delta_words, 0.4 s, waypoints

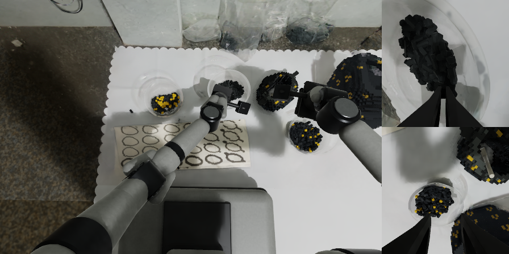R 325 706 237, 4 100 9, 27 -10 96, 33. L 103 883 343, 20 88 44, -29 48 -83, 5. Camera 939, -2 97 25, 100 2 0

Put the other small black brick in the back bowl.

R right 0 tipaway 0 open 2 L right 8 up 1 away 2 tipaway 1 open 11
